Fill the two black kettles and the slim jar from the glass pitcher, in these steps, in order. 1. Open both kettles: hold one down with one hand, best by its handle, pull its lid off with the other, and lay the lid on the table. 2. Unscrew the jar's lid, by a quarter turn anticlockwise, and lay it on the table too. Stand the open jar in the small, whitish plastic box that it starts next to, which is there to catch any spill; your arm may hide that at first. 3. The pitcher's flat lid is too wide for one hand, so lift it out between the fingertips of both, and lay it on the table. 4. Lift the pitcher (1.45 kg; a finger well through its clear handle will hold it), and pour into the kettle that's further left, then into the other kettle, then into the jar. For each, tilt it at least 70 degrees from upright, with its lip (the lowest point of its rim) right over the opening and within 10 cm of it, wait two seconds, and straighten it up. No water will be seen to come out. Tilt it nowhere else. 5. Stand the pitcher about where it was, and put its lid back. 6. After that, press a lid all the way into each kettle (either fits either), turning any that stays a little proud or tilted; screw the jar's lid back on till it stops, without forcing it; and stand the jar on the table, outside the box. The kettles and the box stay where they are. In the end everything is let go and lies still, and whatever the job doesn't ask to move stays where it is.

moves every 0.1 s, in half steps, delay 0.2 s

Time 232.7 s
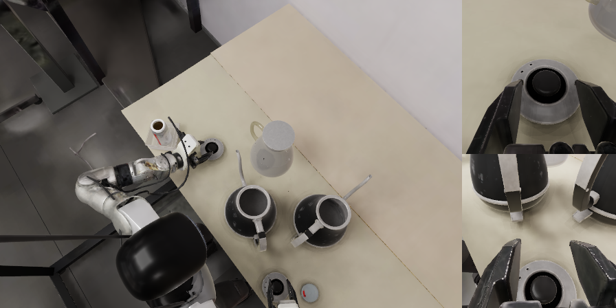C570 R526725244496536593600501504041e489698180 L476738346570547554562498422042e404701303

R503538465484512505500
R502536467484512505500
R502534467484510505500
R499534467485510504500
R499534467486510505500
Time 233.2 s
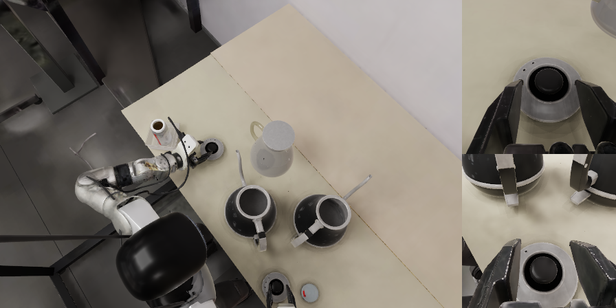C570 R526729241500540592600501500041e487698180 L475738346569547555563499422042e404700303

R500528470486510505500
R500524473486508505500
R501520476486508505500
R501518478489506504500
R501518478489506504500
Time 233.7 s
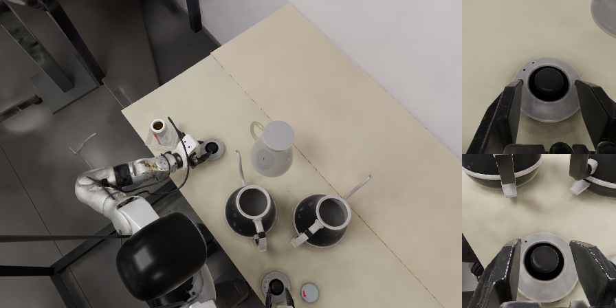C570 R526731239502542591600501497041e486698180 L475738346569547555563499422042e404700303

R501518478489506504500
R501516481490506503500
R502510487493504502500
R502504494
hold
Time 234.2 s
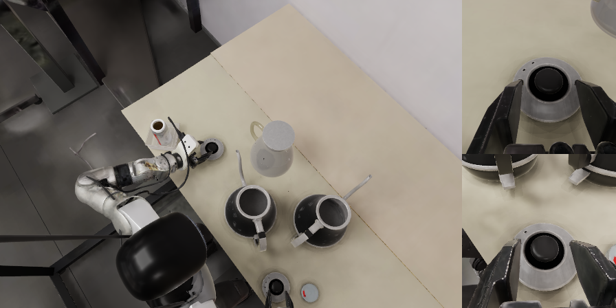C570 R526733237503546589600502495041e486697179 L475738346569547555562499422042e404700303

hold
hold
hold
R501508508 L508506506
R502514514 L517512510
R500518517 L516516515
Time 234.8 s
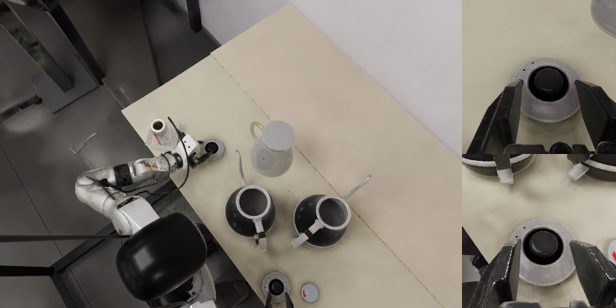C570 R527734237504547588600503494041e486697179 L475738346569547555562499422042e404701303

R498520513 L510518510
R497516510 L506514509
R498518506 L504514505
R498518503 L501518506
R499520502 L500520503
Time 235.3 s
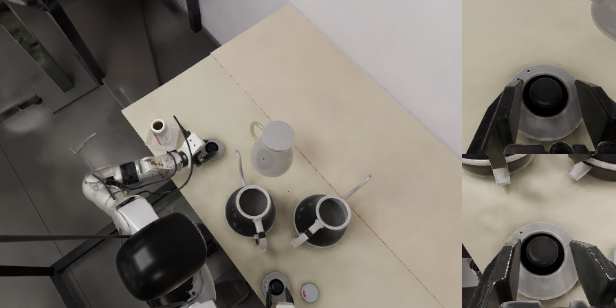C570 R527737240504547588600503494041e487699180 L479740348569547554562499422042e407703305

R499516502 L500514503
R496510502 L502506501
R496506502
R494504501500498500460 L502500501501500498460
R494504501500498500460 L500500503501500498460
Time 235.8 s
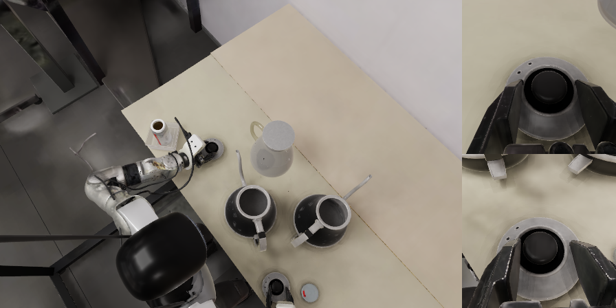C570 R528739240505546588600503494041e487701181 L479743348568548555563499422042e408705305

R496504499499498502472 L502500501500500500472
R497504500499500502471 L500500500500500500472
R497504500499500502471 L500500500500500500472
R497504500
R497504500
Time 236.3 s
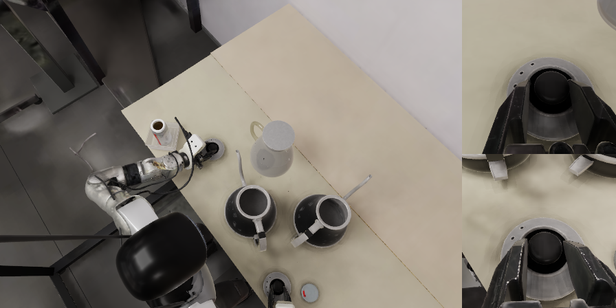C570 R527739240504546589600502494029e488701181 L479743348569548555563499422029e408705305

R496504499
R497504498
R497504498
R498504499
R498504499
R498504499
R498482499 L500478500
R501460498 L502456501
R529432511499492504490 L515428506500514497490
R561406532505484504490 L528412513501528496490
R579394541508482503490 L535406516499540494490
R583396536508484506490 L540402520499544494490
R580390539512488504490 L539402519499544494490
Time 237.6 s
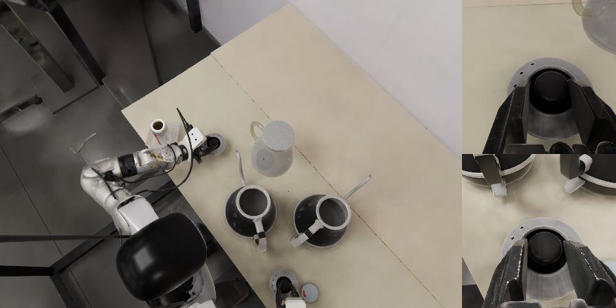C570 R533729243496549587600504502029e495696182 L481732349574548547553501415029e408697309

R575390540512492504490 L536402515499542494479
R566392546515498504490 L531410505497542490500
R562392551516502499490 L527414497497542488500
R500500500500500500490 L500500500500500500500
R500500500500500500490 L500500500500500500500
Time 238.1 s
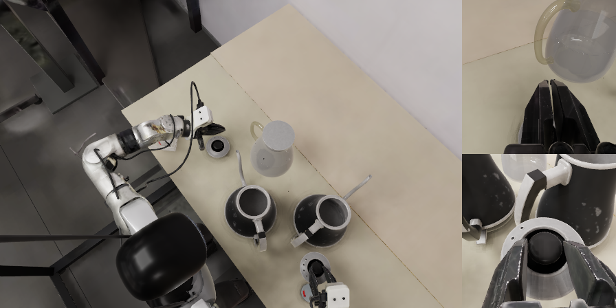C570 R550706253488542590599504511029e512690190 L491713350587545517519500402000e412685317

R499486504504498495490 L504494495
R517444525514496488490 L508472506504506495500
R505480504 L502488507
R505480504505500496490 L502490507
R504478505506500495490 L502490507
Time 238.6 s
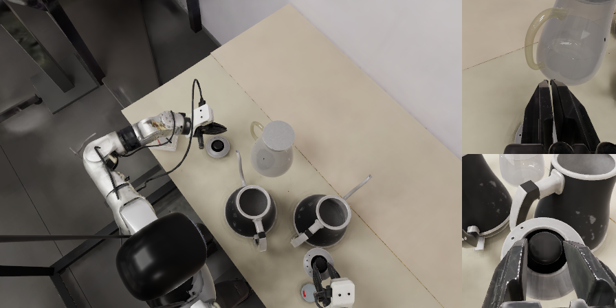C570 R550706254488543590599506511029e515689192 L491712349588545513515499401000e413684318

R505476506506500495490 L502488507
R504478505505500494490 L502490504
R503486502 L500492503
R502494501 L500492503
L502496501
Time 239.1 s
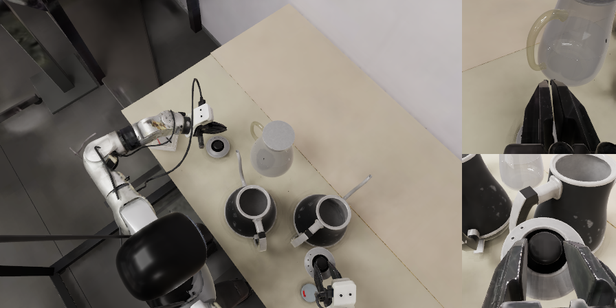C570 R551704255488541590599505511029e515689192 L491712350588545513515499401000e413684318

hold
hold
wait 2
R512474511503502500490 L488522499499490504525
R525448521504506498490 L475540497498480506525
R532440524503510500490 L471546496498476506517
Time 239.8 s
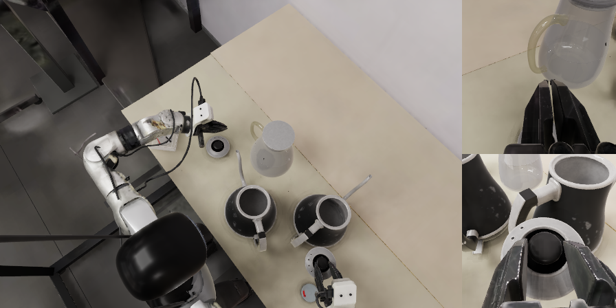C570 R551703255489541591599503511029e515688193 L491711350588544514516499401004e413685317

R533462532498514503490 L472552497502474501515
R529480541494514505490 L475558497506474499513
R528492543491514506490 L476560495506476499507
R519508524491512506490 L485542494504486501500
R518516523491512506490 L489536494503490502500
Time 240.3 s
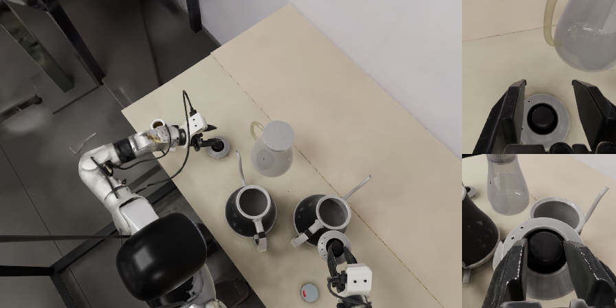C570 R557689264495538592600499506029e521685199 L484723350583546531536497407037e408691313

R515516526492510504490 L491536496502490501500
R513510532492508501490 L491538496502488501500
R513514522490508503490 L494530495502490501500
R511514518493506502490 L495526494502494501500
R511512516493506502490 L496522492502496501500
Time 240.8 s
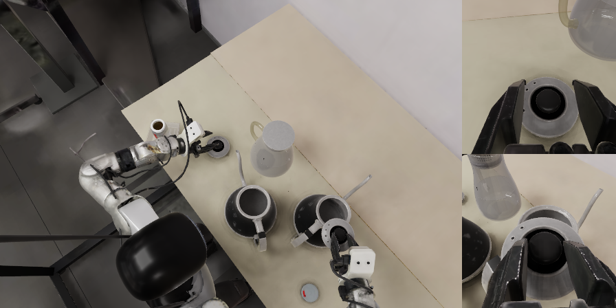C570 R559689271499541591600501500029e524684204 L482731350579546540546498411037e407696309

R509508514494506501490 L498520493502496501500
R509506514494506501490 L496520495502494501500
R508508516494504501490 L496520495
R508508513 L496516495502496501500
R505508506 L498510496
